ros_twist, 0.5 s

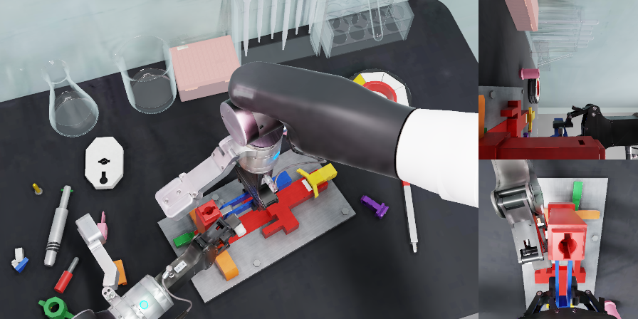R 488 -26 111, -1 3 -100, 95 32 0, 18. L 448 18 111, 51 -86 -1, 1 0 100, 21. Camera 93 86 1089, 42 -10 -90, -23 -97 0

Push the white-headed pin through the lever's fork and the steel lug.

right_twist: {linear: {x: 0.001, y: -0.001, z: -0.009}, angular: {x: 0.17, y: 0.05, z: -0.01}}
right_gripper: {position: 0.000}
left_twist: {linear: {x: -0.031, y: 0.046, z: 0.000}, angular: {x: 0.00, y: 0.00, z: 0.00}}
left_gripper: {position: 0.020}
